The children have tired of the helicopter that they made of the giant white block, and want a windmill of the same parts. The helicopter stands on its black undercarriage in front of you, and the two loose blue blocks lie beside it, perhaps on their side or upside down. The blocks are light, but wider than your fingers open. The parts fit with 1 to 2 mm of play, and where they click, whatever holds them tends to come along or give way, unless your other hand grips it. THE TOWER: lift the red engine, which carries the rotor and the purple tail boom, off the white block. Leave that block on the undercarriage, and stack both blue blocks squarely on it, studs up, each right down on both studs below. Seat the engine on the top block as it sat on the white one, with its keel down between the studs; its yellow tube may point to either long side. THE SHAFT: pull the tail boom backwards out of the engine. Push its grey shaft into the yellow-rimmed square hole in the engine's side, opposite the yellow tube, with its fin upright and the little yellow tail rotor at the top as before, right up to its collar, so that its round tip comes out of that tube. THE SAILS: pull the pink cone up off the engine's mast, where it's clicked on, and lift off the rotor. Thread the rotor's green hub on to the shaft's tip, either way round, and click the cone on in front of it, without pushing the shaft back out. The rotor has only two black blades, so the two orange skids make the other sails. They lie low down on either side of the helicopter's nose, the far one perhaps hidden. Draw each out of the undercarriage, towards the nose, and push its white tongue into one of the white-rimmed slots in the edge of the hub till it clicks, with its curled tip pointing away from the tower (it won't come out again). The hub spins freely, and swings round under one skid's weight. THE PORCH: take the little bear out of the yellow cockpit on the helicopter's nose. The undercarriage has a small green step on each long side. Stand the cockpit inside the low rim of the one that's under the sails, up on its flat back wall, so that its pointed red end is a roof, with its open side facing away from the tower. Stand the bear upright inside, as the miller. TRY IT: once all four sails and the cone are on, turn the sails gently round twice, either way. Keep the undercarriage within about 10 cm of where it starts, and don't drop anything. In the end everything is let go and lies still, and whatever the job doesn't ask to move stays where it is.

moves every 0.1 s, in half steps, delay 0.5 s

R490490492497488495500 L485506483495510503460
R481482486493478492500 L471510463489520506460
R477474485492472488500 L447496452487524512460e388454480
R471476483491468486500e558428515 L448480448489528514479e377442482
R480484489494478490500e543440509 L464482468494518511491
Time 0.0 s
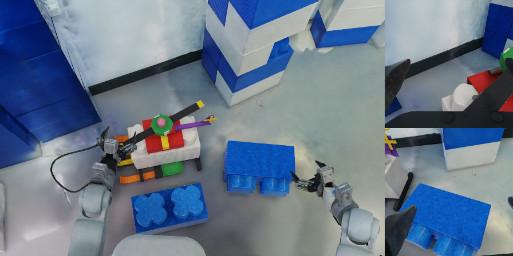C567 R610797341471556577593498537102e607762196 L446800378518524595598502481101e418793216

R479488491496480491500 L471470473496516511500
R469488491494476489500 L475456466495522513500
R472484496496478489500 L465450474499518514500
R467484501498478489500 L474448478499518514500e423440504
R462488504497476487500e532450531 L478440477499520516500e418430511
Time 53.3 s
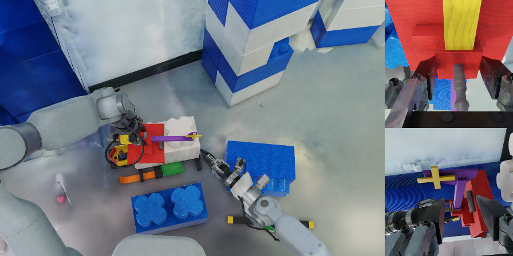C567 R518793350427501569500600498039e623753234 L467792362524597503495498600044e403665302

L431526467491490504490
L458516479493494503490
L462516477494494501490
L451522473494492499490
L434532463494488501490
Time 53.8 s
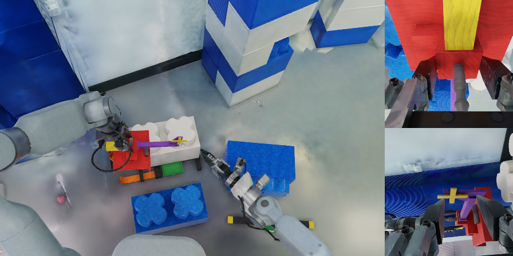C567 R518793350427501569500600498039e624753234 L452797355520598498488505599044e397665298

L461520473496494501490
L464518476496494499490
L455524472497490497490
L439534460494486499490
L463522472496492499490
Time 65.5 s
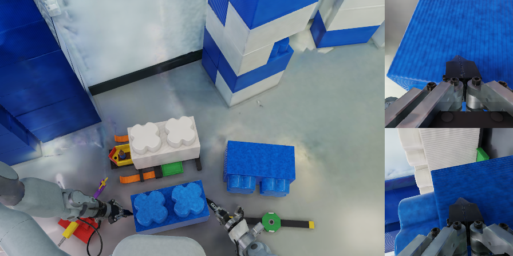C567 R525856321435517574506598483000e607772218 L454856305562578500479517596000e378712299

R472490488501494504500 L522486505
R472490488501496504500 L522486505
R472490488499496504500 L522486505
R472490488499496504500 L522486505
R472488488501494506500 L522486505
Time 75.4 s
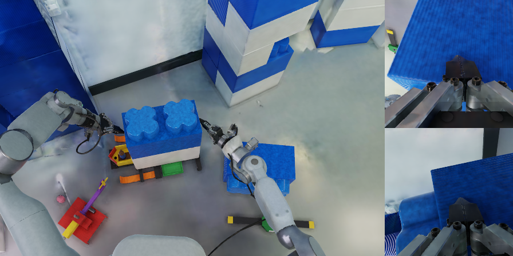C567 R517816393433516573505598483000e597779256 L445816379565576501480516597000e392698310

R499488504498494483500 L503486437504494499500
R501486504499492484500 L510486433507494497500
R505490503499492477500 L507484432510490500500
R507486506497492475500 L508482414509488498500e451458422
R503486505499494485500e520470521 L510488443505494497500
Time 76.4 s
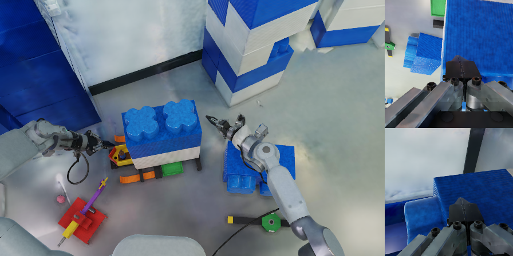C567 R524811395432534565528594481000e605770262 L440808359565574517469505595000e374684287

R513500497501492478500e519466518 L513488441515486497500
R515492499501490476500e522458521 L522492417511484494500
R517494498504490474500 L531492421513482495500
R517498496504488472500 L537494424516480493500
R515498495503490476500 L536500430510484492500
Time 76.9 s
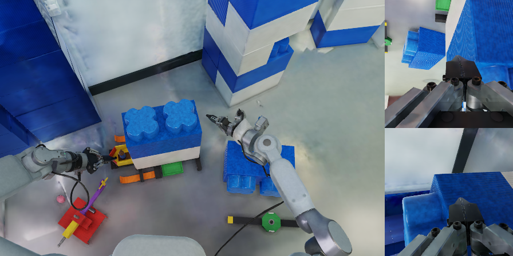C567 R525812394434546559545588482000e609763267 L441804349563571532460493591000e366682271

R522498494504490474500e517460516 L545510444510480492500
R527504489504486470500e521454515 L556518457514474493500
R524502495505490478500 L550518460506484493500
R522502494506492481500 L551520482501488494500
R529508488507490477500 L553528509505486497500
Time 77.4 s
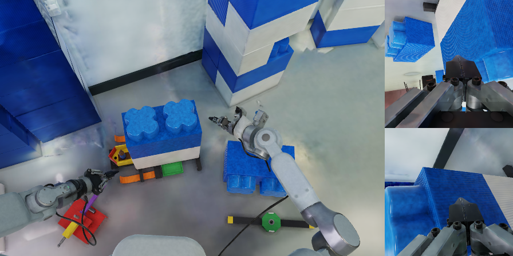C567 R529812392441560553566574490000e612756271 L448801332558561554444482581000e360688257

R527504489507490477500e517460506 L558526508506484493500
R529504490507490479500e519456506 L552526524503486497500
R531506490507488477500 L552534532498492500500
R536510487507488477500 L556534537498494500500e551630493
R520504494505494487500 L534522522
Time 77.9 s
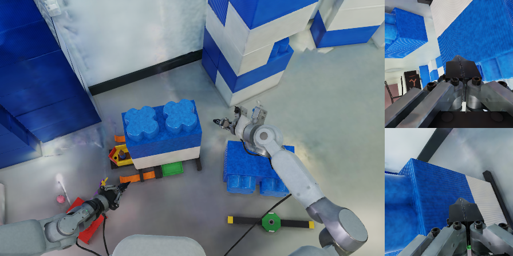C567 R535814389449570550581559501000e616749272 L461808328551555566432479570000e357716244

R524504493506494489500e515468499 L534524522498500502500
R533508491510492482500e517462496 L540536531495500505500
R544512487509490477500 L553540540493502503500
R523506491505494487500 L533524526e519534545
R526506491507494487500 L529526525497502505500e514522556
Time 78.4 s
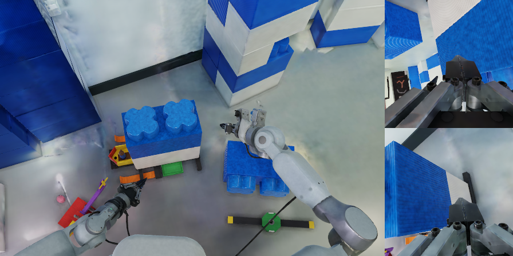C567 R540816386456575550589545511000e619742272 L472814334548555569428480566000e364752230

R537508490512490482500e515472489 L541538529494506509500
R546512485511490480500e517468485 L556542537492508507500
R530506492507494487500 L531526527497504503500
R528506492508494490500 L532528523497506505500e515506563
R541510490512490484500 L542540525492510509500e521506582
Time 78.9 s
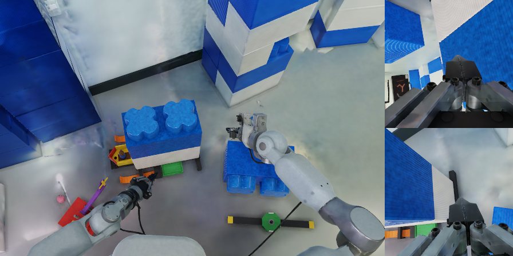C567 R547819383463577552593531520000e622737270 L480821341546559566429480568000e372765238

R552516485511490480500 L551542538494514511500
R531512488506494489500 L534528524496508507500
R531512488508494490500 L530530521496510507500
R546514487512492484500e512480480 L542542521496514509500e524492577
R559520482512490482500e513478476 L552546532496516511500e535488595
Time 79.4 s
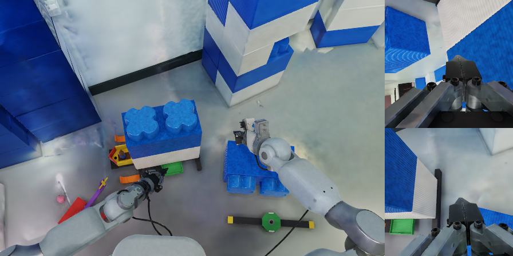C567 R556821381470577556594514531000e625733267 L491829349547565560434481573000e379771252

R537510490509494488500 L530532521498510510500
R541508492509496488500 L531532517498512508500
R549510492512490484500 L544546516498518510500
R567520484512490482500 L555548522499522512500e543480583
R545514489506496489500 L530532515500512508500e523474564
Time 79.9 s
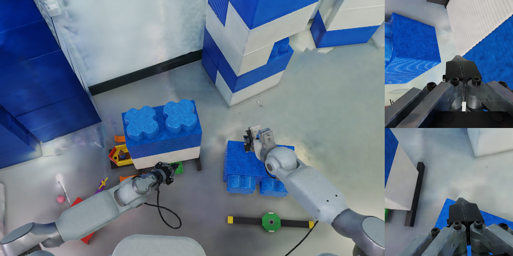C567 R567825377476576560592498539000e627730262 L502837355549570552444480580000e387773268

R547514490506496489500 L526534514502514509500
R559512492514490483500 L541548509502520511500
R579522486512490480500 L553552511504524511500
R577524486510492482500 L549550511506524510500e550478562
R580518491512492480500 L543552509507522508500e549472560
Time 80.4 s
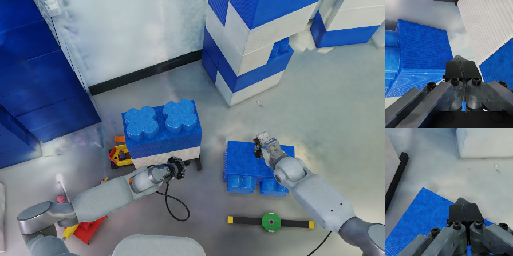C567 R578828375481573566588482545000e630727256 L513845360551574544457477587000e397771285

R582518491512490480500 L539554508508524510500
R582520491511490480500 L538554502510522508500
R583520493511490480500e502508480 L537552500513522505500
R583518493511490480500e502510482 L538552496513522505500e552486534
R558510496507496487500 L516536499507512506500e538476535
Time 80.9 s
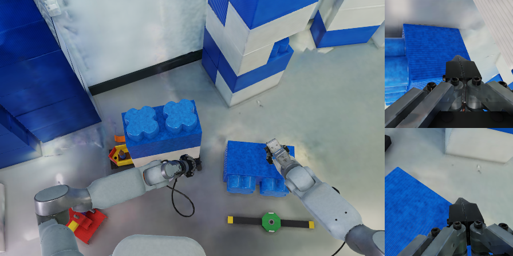C567 R593831374486568572579464550000e631726252 L526855362555574538475472593000e406768295

R556510498507494487500 L516532501511514504500
R561512501510488484500 L527540500514518501500
R581522495509488479500 L537550490514520503500
R577528492509486477500 L531550488514518503500e558496517
R573534491509484477500 L526546491516518501500e557492519
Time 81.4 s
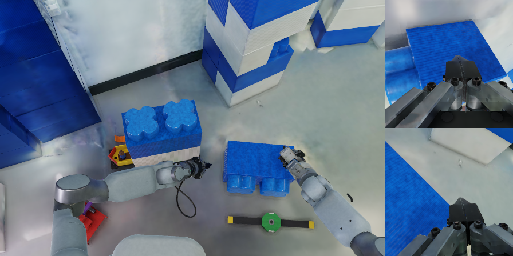C567 R610835372490564576567448553000e631727249 L536865361559573534492463593000e418766303

R564532489506488481500 L515538497514516503500
R557542482506486481500 L500524500507506504500
R546550477509480479500 L496512501
R540552474504484482500e489538506 L497506495e512484513
R531552468505488485500e487540501 L499506496e513482515
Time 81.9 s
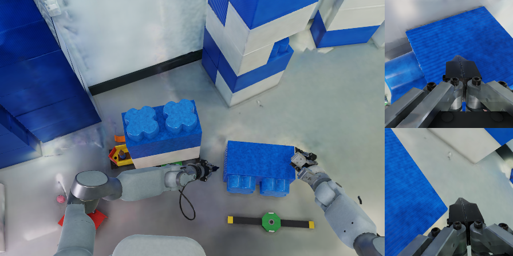C567 R626841372489558580547432556000e630730250 L546874360566567533507451587000e429765306

R521554470509486486500 L498504498
R513566460507484485500
R511566457507486487500
R507564457507488487500
R503558460506488489500
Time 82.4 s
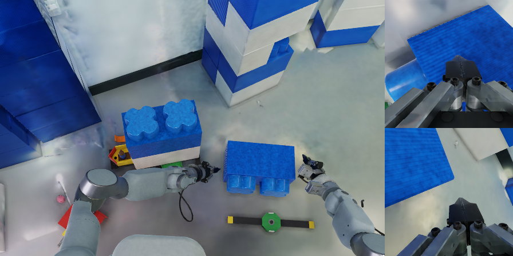C567 R633850368486555582529423556000e627738253 L546876360566567534508449586000e433765308

R503546466504490493500
R508536471504494493500 Le507490508
R505526477503496495500 Le507490508
R500524480503496497500
R501518484503496497500e485528495
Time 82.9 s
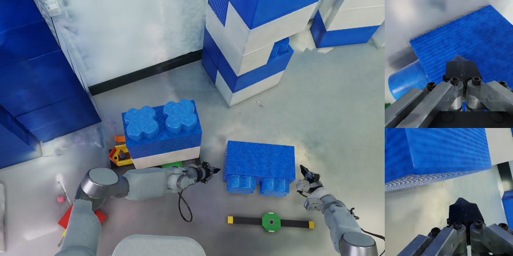C567 R632865359480550584513416553000e622749256 L546876360566567534509449586000e434764309

R503516486
R506508491502500498500
R504508493502498498500
R502510490502496498500
R504510491
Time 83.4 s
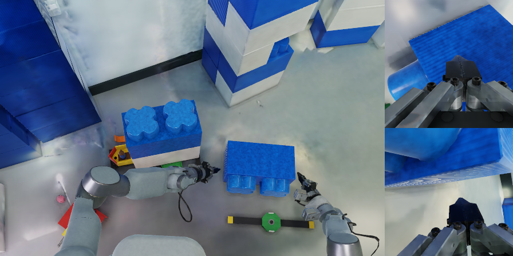C567 R631873354477549584506414551000e617758257 L546876360566567534509449586000e435763309

R506506491
R505502495
R505500497
R504498499
R504498499
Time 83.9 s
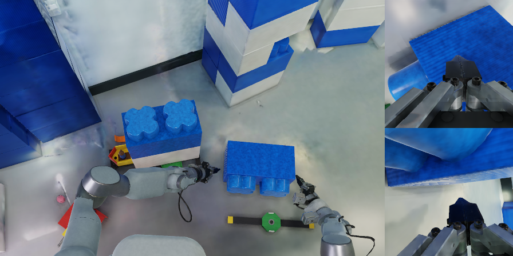C567 R630875352476547585504413549000e614762257 L546876360566567534509449586000e435762309

R504498499
R504498499
hold
hold
hold
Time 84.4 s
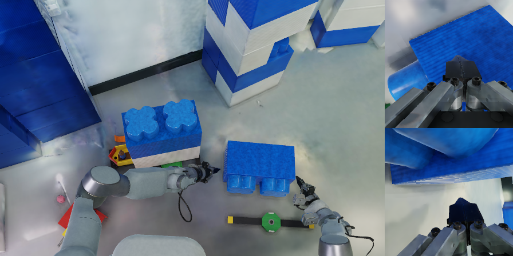C567 R631876352476547585504413550000e613763257 L546876360566567534509449586000e435762309

hold
R487500503 L512498501
R474500509 L524494501498500498500
R461500510 L533496499
R461498510 L531500499
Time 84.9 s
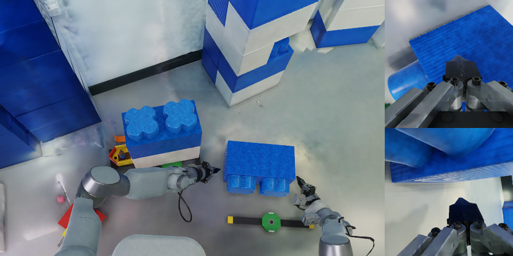C567 R631875352477547585504413550000e614762257 L546876360566567534509449586000e436763309

R470496508 L526502495
R476496507 L519502496
R476496507 L518498494
R474498507 L520496492
R474494509 L521492490
R474492509 L519486488
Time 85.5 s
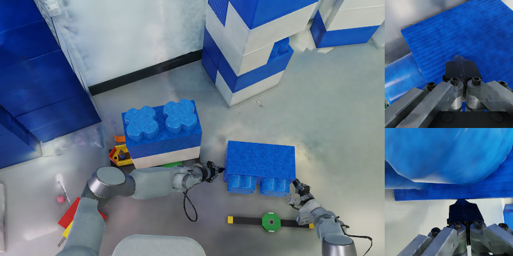C567 R625876352477548585504413550000e616760256 L552876360566567534508449586000e439763309

R474480509 L519474486
R476472507 L521462486
R476460507 L523448491
R476454507 L520442492
R474468509 L520456492
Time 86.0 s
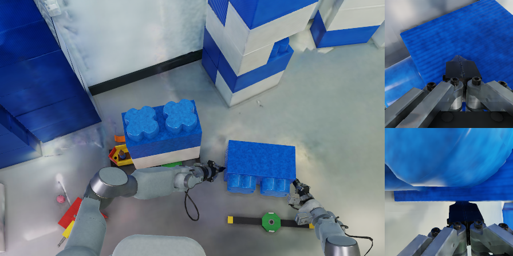C567 R625875352478548585503413550000e618757255 L552876361565568534508449586000e440763309

R476488509 L521476490
R474498509 L519488490
R474498509 L519488490
R474498509 L519488490
R476498509 L519488488
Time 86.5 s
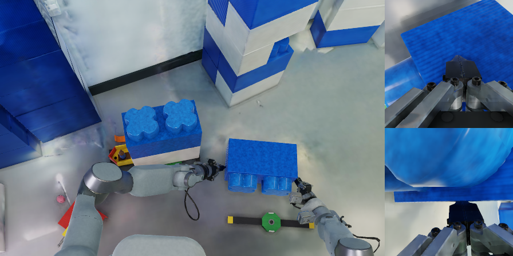C567 R626867352479548585503413550000e623749253 L552868361565568534508449586000e436759312

R476498509 L521488488
R476498509 L521488490
R476498509 L521488490
R476498509 L521488490
R476498509 L521488490
R476498509 L521488490
R476498509 L521488490
R471486492489496502500 L515480468487502495500
R466474476477494501500 L511470449477500495500
R457456470471494504500 L503458437468498495500
R449450469468494505500 L496454434464496494500
R454460486482494506500 L503466458479498493500e464498494
R449464489483494504500 L497468458479498493500e463500492
R440468475473492502500 L486464442468498495500
R445464490483494504500 L491466455478500495500
